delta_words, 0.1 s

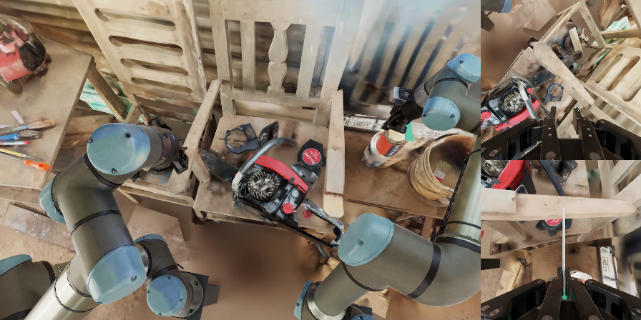R 428 890 506, -25 97 7, 25 0 97, 4. L -203 631 329, 1 88 48, -47 -42 78, 28. Camera 1198, -7 91 41, 100 8 0

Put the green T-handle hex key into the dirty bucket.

R right 104 down 28 near 28 tipaway 1 cw 10 tipleft 1 close 4 L right 0 tipaway 0 close 1
